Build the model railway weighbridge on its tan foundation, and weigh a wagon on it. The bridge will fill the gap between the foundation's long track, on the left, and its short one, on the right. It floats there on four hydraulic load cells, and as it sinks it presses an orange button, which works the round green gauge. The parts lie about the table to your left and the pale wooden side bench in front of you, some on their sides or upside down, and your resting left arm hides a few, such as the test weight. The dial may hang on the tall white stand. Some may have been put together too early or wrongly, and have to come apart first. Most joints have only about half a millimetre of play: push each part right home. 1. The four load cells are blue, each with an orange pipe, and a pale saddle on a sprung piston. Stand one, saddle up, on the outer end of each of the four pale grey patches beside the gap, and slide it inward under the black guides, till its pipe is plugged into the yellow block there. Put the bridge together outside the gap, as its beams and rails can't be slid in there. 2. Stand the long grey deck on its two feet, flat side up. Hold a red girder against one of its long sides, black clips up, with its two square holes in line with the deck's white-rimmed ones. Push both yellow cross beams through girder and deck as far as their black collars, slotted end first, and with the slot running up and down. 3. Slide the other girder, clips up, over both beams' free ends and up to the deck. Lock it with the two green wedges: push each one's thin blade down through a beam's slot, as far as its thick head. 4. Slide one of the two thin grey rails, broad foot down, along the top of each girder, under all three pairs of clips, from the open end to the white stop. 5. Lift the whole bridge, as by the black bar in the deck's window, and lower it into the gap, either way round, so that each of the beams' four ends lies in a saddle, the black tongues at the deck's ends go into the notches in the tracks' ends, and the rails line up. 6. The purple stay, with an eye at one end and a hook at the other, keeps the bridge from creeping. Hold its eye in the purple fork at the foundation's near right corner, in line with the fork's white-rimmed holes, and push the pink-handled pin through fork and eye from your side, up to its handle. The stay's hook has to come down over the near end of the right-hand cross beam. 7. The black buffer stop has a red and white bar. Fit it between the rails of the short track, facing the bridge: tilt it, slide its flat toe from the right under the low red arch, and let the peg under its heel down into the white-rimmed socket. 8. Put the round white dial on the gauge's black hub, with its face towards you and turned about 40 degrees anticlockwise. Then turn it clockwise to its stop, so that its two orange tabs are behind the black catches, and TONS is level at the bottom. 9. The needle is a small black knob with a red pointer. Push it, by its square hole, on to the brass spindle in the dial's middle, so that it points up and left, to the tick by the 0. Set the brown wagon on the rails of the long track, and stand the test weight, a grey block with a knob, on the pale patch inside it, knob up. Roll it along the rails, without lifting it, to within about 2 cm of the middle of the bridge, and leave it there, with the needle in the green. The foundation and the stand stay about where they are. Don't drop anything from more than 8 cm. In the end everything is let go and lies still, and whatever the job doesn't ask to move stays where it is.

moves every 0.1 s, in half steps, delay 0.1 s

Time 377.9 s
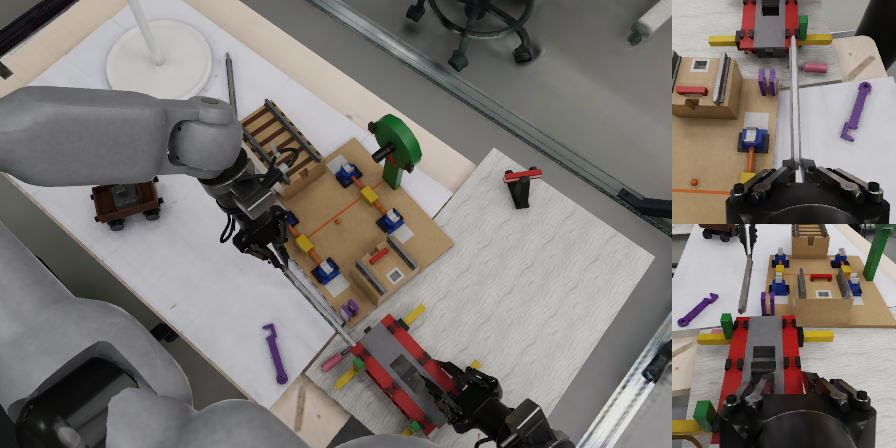C568 R531745286451562561576497564030e550708155 L479741325526591468425499434006e388619319

hold
L502500500
L504502499502502502496
L504504499
L502504498
L505504495
L510502490
